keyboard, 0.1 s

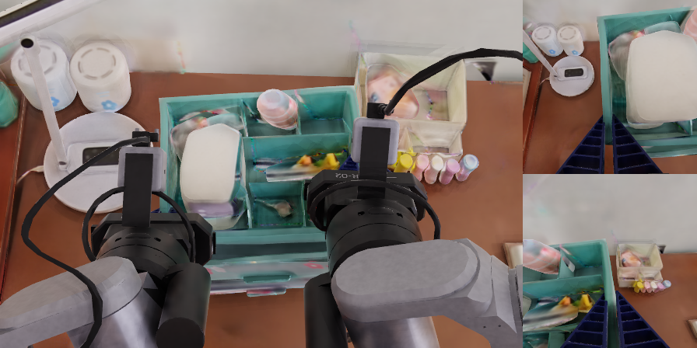R 113 727 357, 3 53 85, 100 0 -3, 12. L -109 749 298, 0 71 70, 100 0 0, 10. Camera 1008, 0 91 42, 100 0 0

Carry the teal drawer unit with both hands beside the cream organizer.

R> a2 f1 w12 q1 x12 L> a1 f1 w11 x10
